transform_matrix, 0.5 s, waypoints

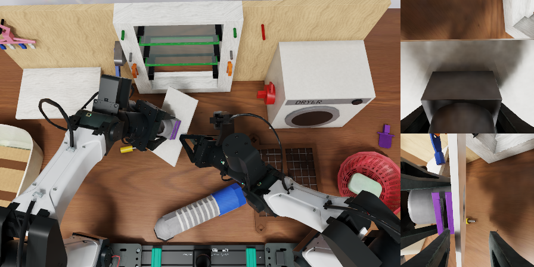R 275 33 132, 56 73 -40, 25 -61 -75, 34. L 304 88 139, 26 -61 -75, 78 -33 53, 50. Camera 13 8 914, 33 0 -94, 0 -100 0
right matrix: 0.788 0.252 0.562 0.275 -0.324 -0.606 0.726 0.033 0.524 -0.754 -0.396 0.132; gripper: 0.034
left matrix: 0.576 0.776 0.256 0.304 0.720 -0.334 -0.609 0.088 -0.387 0.535 -0.751 0.139; gripper: 0.050

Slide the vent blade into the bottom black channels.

right matrix: 0.778 0.269 0.568 0.286 -0.331 -0.592 0.735 0.046 0.534 -0.760 -0.372 0.139
left matrix: 0.582 0.772 0.256 0.304 0.717 -0.337 -0.610 0.088 -0.385 0.539 -0.749 0.138; gripper: 0.009
